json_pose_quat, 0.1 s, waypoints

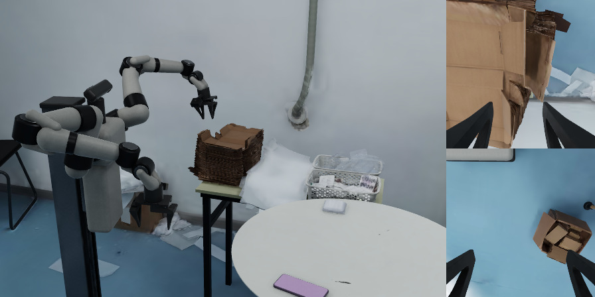R 318 -328 125, -4 3 -100, 100 1 -4, 89. L 343 549 218, 16 -4 -99, -95 27 -16, 46. Base. Camera 707 -1633 865, -12 93 -34, 99 13 0
{"right": {"position": [0.318, -0.328, 0.125], "rotation": [0.023, -0.703, -0.710, 0.004], "gripper": 0.089}, "left": {"position": [0.343, 0.549, 0.218], "rotation": [0.052, -0.599, 0.796, -0.063], "gripper": 0.046}, "base": [0.000, 0.000, 0.000]}

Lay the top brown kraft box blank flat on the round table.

{"right": {"position": [0.318, -0.328, 0.124], "rotation": [0.024, -0.703, -0.711, 0.004]}, "left": {"position": [0.345, 0.544, 0.163], "rotation": [0.046, -0.591, 0.803, -0.064]}, "base": [0.000, 0.000, -0.001]}
